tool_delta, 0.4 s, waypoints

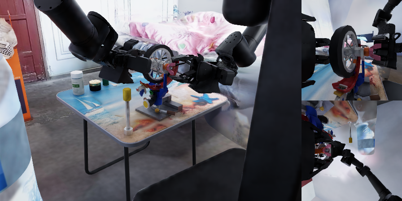R 78 270 887, -94 -15 -31, 12 -99 9, 55. L -32 268 998, 54 25 81, -20 97 -16, 36. Camera 461, 0 40 92, 100 0 0

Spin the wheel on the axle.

R500499496500500500501 L501493479497498497501
